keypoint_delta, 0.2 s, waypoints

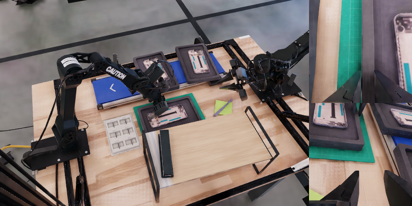R 290 793 692, -89 45 0, -15 -30 94, 23. L 40 863 651, 54 82 17, 29 0 -96, 11. Camera 894, 0 80 60, 100 0 0

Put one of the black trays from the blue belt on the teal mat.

R500500500499499505501502496 L500500500504500488496500513
